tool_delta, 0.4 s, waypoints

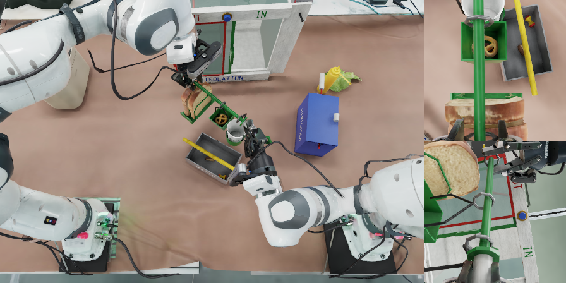R 105 728 308, -20 5 98, 17 -98 8, 18. L -66 709 450, 13 98 -12, -65 0 -76, 32. Camera 1037, -1 94 33, 100 1 0

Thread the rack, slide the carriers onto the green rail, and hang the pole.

R499500500500499499482 L535498510501500499468
